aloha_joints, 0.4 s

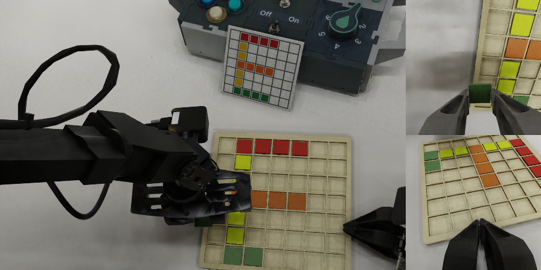R joints 9 43 67 -54 -67 -21, 190 -93 18, 23 81 -54, 96 -28 -1, 0. L joints -42 9 49 1 30 -46, 192 116 56, 1 -1 -100, 3 -100 1, 22. Camera 0 4 729, 42 16 -89, 7 -99 -14
[-0.733, 0.156, 0.861, 0.025, 0.527, -0.795, 0.32, 0.162, 0.756, 1.174, -0.939, -1.170, -0.363, 0.00]

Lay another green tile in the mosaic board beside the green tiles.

[-0.963, 0.268, 0.761, 0.029, 0.532, -0.971, 0.18, 0.167, 0.755, 1.172, -0.930, -1.156, -0.358, 0.00]
